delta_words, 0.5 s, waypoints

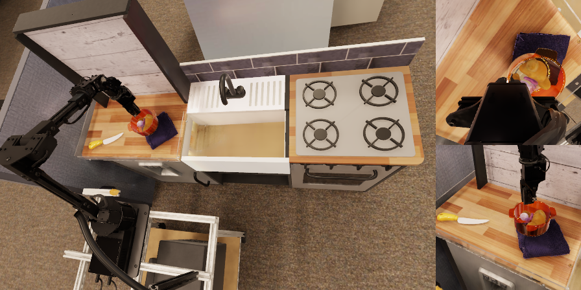R -458 625 382, 6 100 -6, 56 -8 -82, 6. Camera 700, -26 90 34, 96 28 0

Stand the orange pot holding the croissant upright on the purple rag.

R right 27 down 14 near 11 tipaway 0 close 6
